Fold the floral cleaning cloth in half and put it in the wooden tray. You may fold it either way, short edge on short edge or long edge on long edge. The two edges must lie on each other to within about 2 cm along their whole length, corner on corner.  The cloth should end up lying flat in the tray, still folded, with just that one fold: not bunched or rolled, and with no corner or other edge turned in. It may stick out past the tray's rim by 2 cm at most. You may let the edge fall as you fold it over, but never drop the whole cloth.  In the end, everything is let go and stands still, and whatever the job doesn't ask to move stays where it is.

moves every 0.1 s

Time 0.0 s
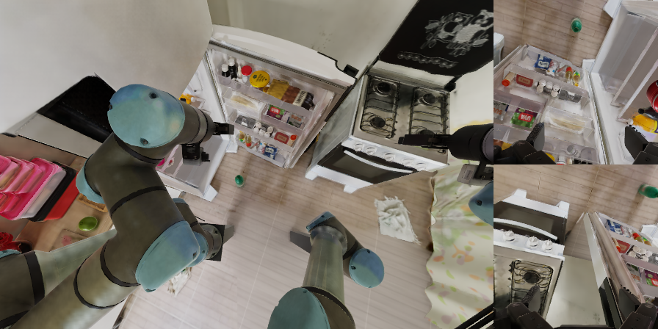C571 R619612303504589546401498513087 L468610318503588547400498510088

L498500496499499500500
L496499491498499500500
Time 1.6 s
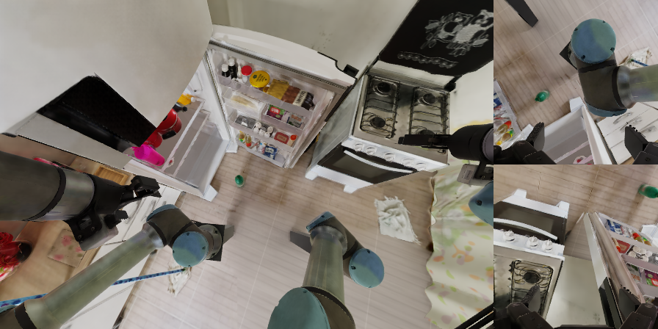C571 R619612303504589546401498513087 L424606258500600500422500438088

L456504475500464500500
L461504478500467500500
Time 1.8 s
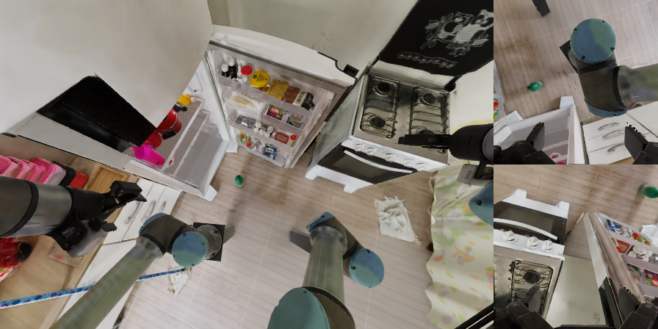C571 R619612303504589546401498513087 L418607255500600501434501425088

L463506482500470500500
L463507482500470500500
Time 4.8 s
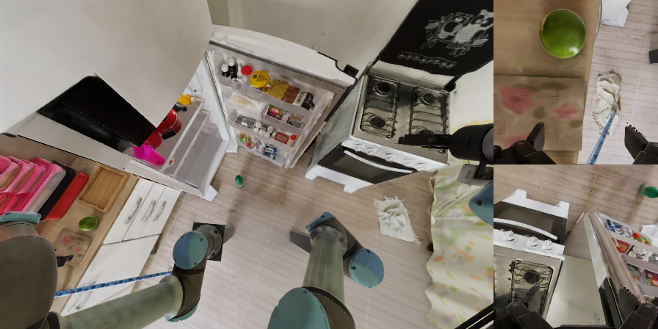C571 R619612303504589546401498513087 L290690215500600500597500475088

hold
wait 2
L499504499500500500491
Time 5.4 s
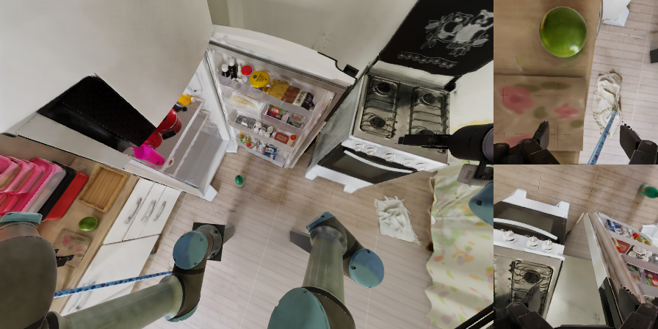C571 R619612303504589546401498513087 L290692214500600500597500474079

L501529494500503500473
L501535494500503500463
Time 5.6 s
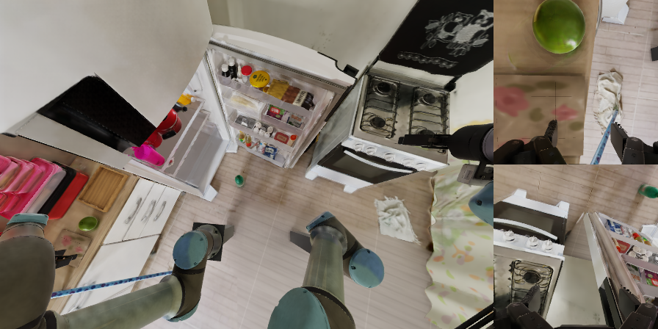C571 R619612303504589546401498513087 L290697213500600500596500473057

L501534495500503500480
L501528498500501499489
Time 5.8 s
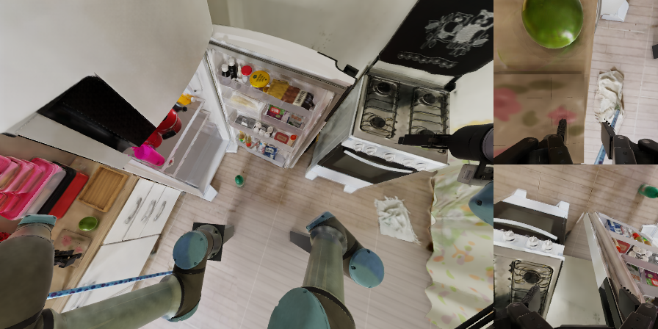C571 R619612303504589546401498513087 L290703213500600500596500471041

L500524499
L500517500
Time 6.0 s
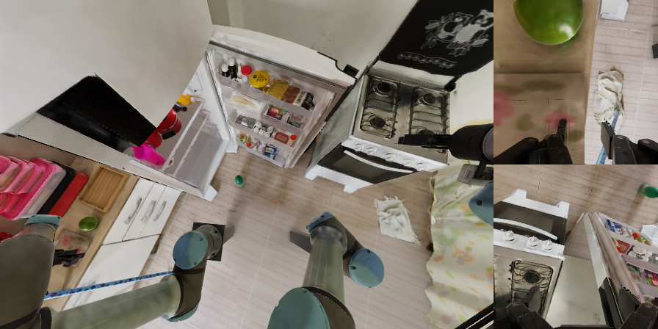C571 R619612303504589546401498513087 L290707212500600500596500471041

L500514500
L501510500
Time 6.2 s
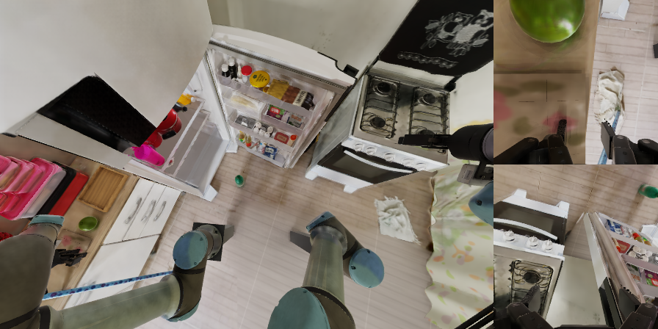C571 R619612303504589546401498513087 L290709212500600500596500471041

L501509500
L500506500
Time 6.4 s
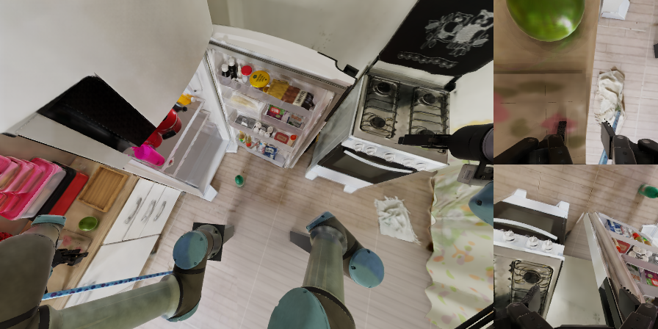C571 R619612303504589546401498513087 L290710212500600500596500471041

L500503500
hold
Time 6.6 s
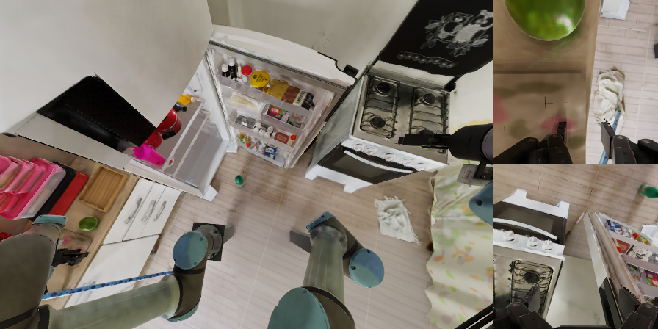C571 R619612303504589546401498513087 L290711212500600500596500471041

hold
hold
L500501500500500500460
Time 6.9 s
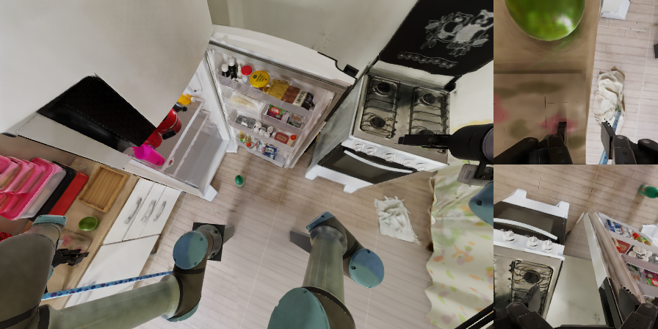C571 R619612303504589546401498513087 L290711212500600500596500471041

L500501500500500500460
L500500500500500500460
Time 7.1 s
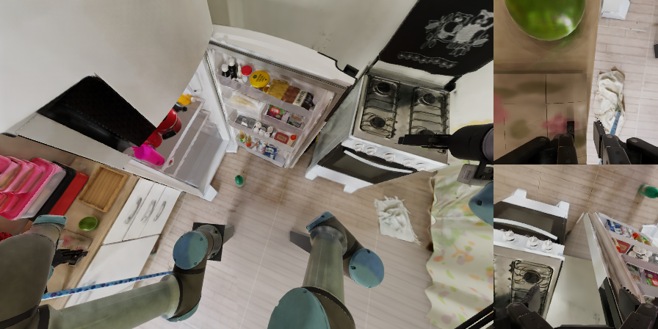C571 R619612303504589546401498513087 L290711212500600500596500471024

L500500500500500500476
L500500500500500500492
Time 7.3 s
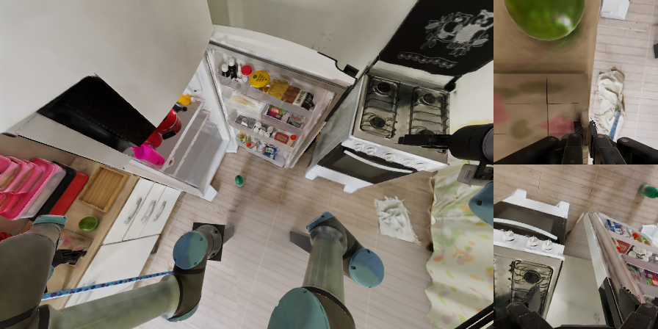C571 R619612303504589546401498513087 L290711212500600500596500471009

L500500500500500500492
L500500501500500500492
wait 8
L505497498
L509495497
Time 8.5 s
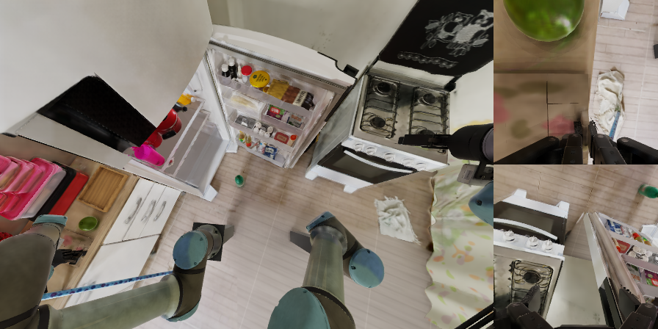C571 R619612303504589546401498513087 L291711212501600500596499471009

L521488493
L530483491
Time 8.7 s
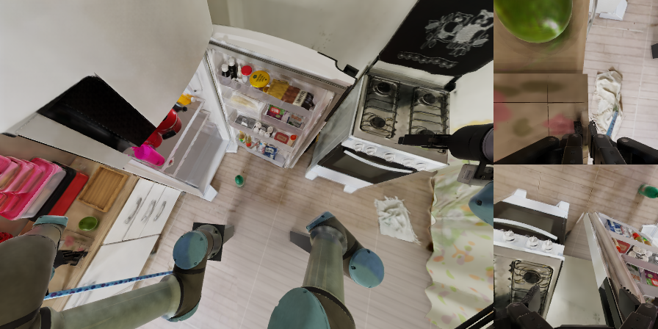C571 R619612303504589546401498513087 L295709211501600500596499471009

L527471491
L516464495500500499492
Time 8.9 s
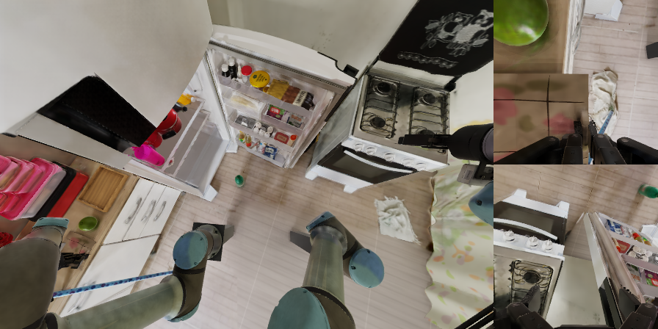C571 R619612303504589546401498513087 L300704210501600500596499471009

L493459501499500498492
L478460506
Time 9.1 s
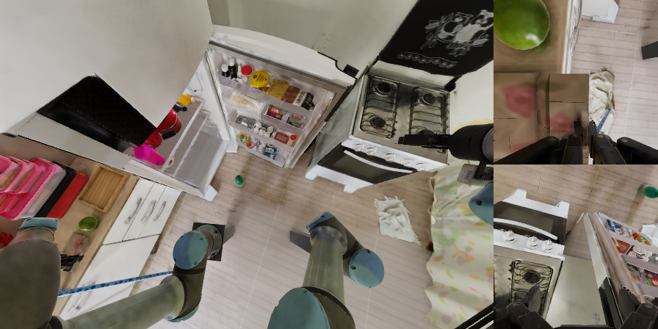C571 R619612303504589546401498513087 L300698210502600500596498471009

L465468509499500499492
L464477510500500498492
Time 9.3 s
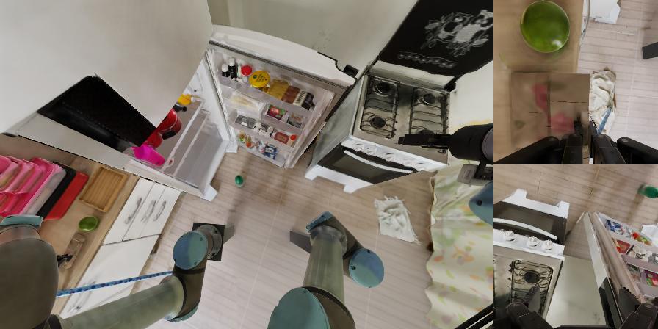C571 R619612303504589546401498513087 L292691212503600499596497471009

L471487508
L480492506
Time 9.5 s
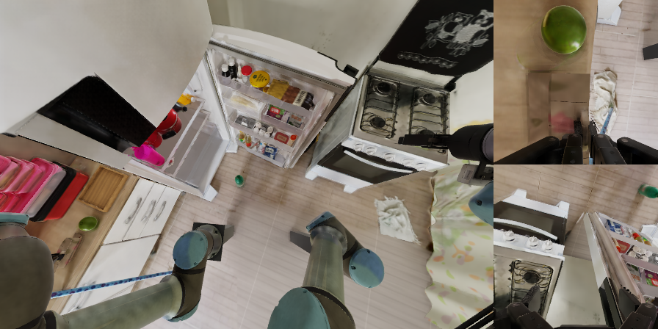C571 R619612303504589546401498513087 L288689213504600499596496471009

L492498502
L496499501
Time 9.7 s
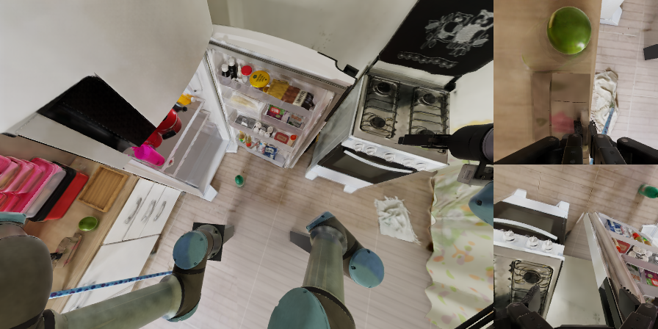C571 R619612303504589546401498513087 L286688214504600499596496471009

hold
hold
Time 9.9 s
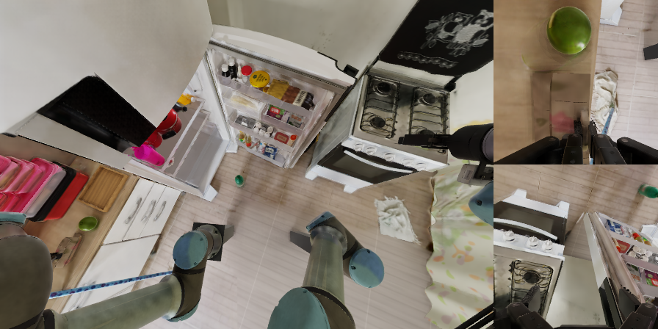C571 R619612303504589546401498513087 L286688214504600499596496471009

hold
hold
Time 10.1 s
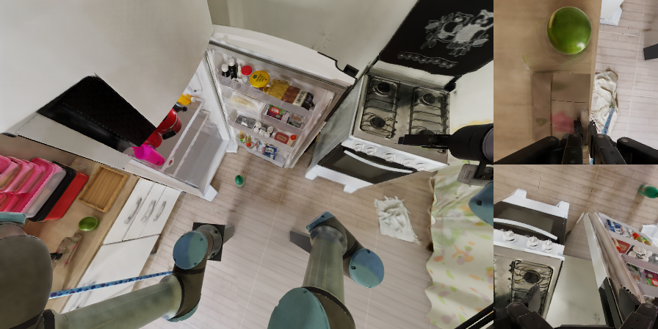C571 R619612303504589546401498513087 L286688214504600499596496471009

hold
hold
